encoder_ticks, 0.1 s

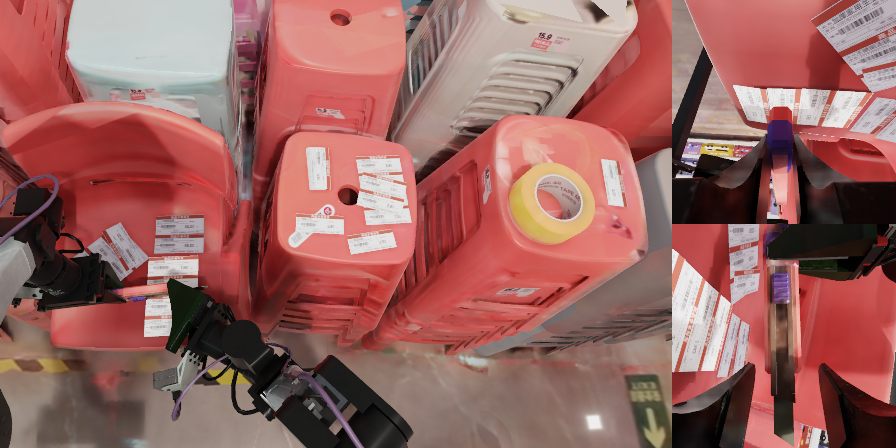R joints 43 118 37 66 -15 -97, 347 84 105, 51 82 -24, 8 23 97, 54. L joints 3 117 83 -62 14 -88, 353 191 77, -10 -25 -96, 99 0 -10, 16. Camera 141 -26 975, 35 -18 -92, -7 -98 17
2533,3388,2468,2802,1879,947,54,2077,3384,2992,1341,2207,1052,16

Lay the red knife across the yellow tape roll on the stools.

2526,3398,2499,2767,1849,941,49,2077,3384,2992,1341,2207,1052,0
